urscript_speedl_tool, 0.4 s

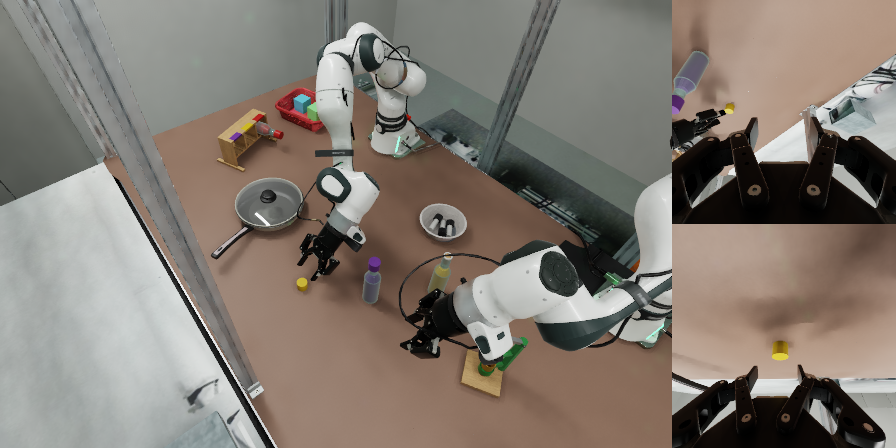R -91 1034 687, -56 71 -43, 61 0 -79, 68. L 152 781 365, -49 86 14, -29 -1 -96, 59. Camera 1100, 0 76 65, 100 0 0

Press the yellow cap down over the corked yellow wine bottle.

speedl(in_tool([0.000, 0.000, 0.000, 0.00, 0.00, 0.00]), a=5) # right
rq_move(58) # right
speedl(in_tool([0.000, 0.000, 0.000, 0.00, 0.00, 0.00]), a=5) # left
rq_move(89) # left
